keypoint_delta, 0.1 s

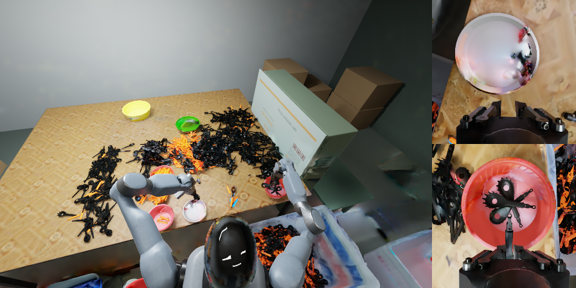R 453 1173 735, -4 99 16, 13 16 -98, 12. L -85 1194 627, 25 95 18, -58 0 81, 23. Camera 1310, 2 71 70, 100 -3 0

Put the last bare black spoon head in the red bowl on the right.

R533502505504500492501497515 L523504508491500508503500506
